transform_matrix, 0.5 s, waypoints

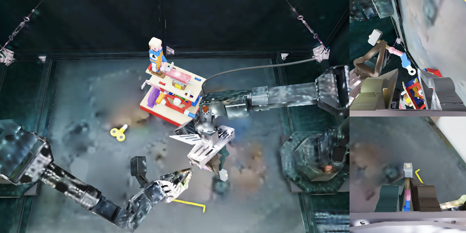R -60 -145 139, -50 -16 -85, -68 68 27, 5. L -58 -61 122, 68 -68 -26, 13 46 -88, 34. Camera -313 -21 961, 45 -1 -89, -1 -100 1
right matrix: -0.535 -0.685 -0.495 -0.060 -0.718 0.677 -0.161 -0.145 0.446 0.269 -0.854 0.139; gripper: 0.005
left matrix: -0.721 0.130 0.681 -0.058 -0.564 0.461 -0.685 -0.061 -0.403 -0.878 -0.259 0.122; gripper: 0.034

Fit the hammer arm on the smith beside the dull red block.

right matrix: -0.535 -0.684 -0.496 -0.060 -0.715 0.679 -0.165 -0.145 0.449 0.266 -0.853 0.138; gripper: 0.000
left matrix: -0.721 0.131 0.681 -0.038 -0.563 0.462 -0.685 -0.080 -0.404 -0.877 -0.259 0.116
